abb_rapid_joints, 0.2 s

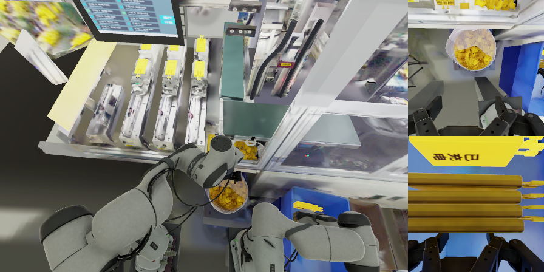R joints -92 74 11 -114 -10 191 -71, 147 -691 -278, 22 -5 -97, -16 -99 2, 65. L joints -33 -29 -18 -150 -18 126 -36, 238 -92 280, -2 -14 -99, -5 -99 14, 88. Camera -86 3 1206, 52 2 -85, 6 -100 2
T_ROB_R: MoveAbsJ [-92.4,74.4,10.5,-114.2,-10.2,191.5,-71.4], vmax, fine, tool0;
T_ROB_R: g_MoveTo 65.0;
T_ROB_L: MoveAbsJ [-32.5,-29.3,-18.4,-149.7,-18.3,125.7,-36.5], vmax, fine, tool0;
T_ROB_L: g_MoveTo 88.0;

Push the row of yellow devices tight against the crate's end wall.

T_ROB_R: MoveAbsJ [-89.6,75.5,11.4,-111.5,-8.4,189.5,-69.2], vmax, fine, tool0;
